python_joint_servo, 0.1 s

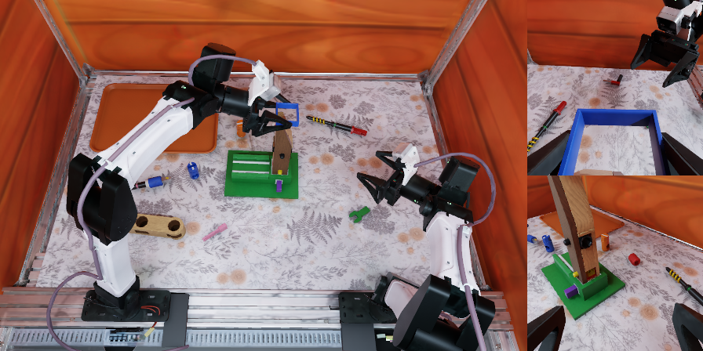R joints -23 61 34 -13 -68 -38, 288 -266 212, 65 72 -25, 74 -67 0, 77. L joints -30 108 99 -26 57 27, 360 -61 305, -3 -95 -32, -100 1 6, 54. Camera -146 5 957, 48 -2 -88, 0 -100 3
right.servo_j([-0.406, 1.064, 0.589, -0.226, -1.187, -0.665])
right.gripper.move(0.077)
left.servo_j([-0.527, 1.886, 1.731, -0.451, 0.988, 0.471])
left.gripper.move(0.054)

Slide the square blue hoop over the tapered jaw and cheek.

right.gripper.move(0.078)
left.servo_j([-0.515, 1.909, 1.718, -0.361, 1.021, 0.502])
left.gripper.move(0.013)
